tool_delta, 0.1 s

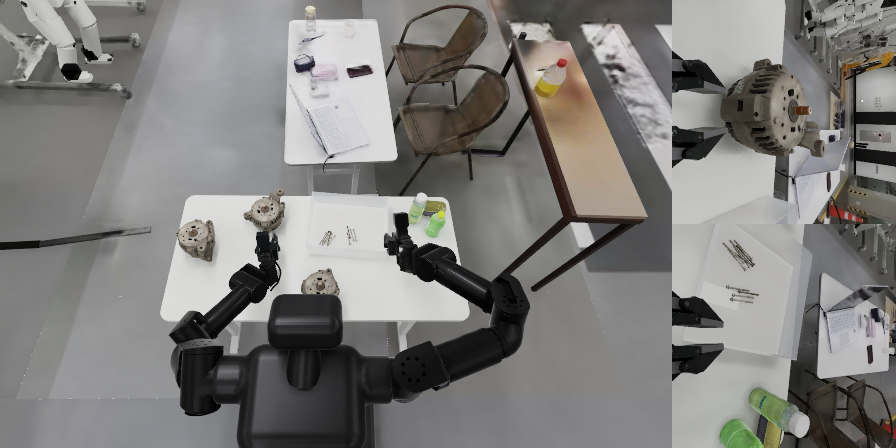R 232 1217 633, -11 71 70, 99 0 16, 18. L -242 1346 692, -13 43 89, 99 1 14, 37. Camera 1430, 2 87 49, 100 -3 0

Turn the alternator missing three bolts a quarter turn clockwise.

R500500500500500500501 L496498501501499499501
